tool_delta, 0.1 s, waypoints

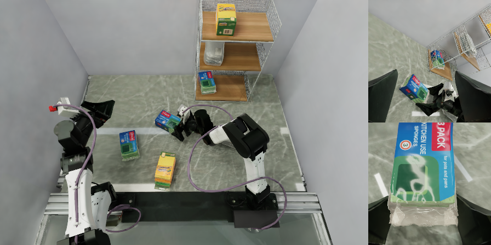R -27 945 537, -81 39 44, 48 2 87, 83. L -298 663 464, 14 2 99, 68 -73 -8, 85. Camera 974, 1 86 51, 100 -1 0

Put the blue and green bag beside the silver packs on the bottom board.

R505500504499502500466 L500500500500500500500
